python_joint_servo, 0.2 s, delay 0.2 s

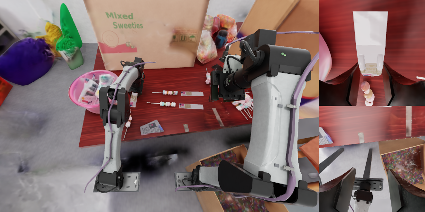R joints -12 86 110 -88 -6 -10, 275 -237 308, 45 1 -89, -1 -100 -2, 55. L joints -9 141 126 -63 -14 -3, 491 152 44, 23 20 -95, -5 -97 -22, 37. Camera 0 0 700, 52 -2 -85, -1 -100 1
right.servo_j([-0.205, 1.503, 1.919, -1.528, -0.104, -0.170])
right.gripper.move(0.055)
left.servo_j([-0.154, 2.456, 2.193, -1.103, -0.238, -0.052])
left.gripper.move(0.037)

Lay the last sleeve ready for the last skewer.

left.servo_j([-0.124, 2.487, 2.185, -1.050, -0.278, -0.063])
left.gripper.move(0.034)
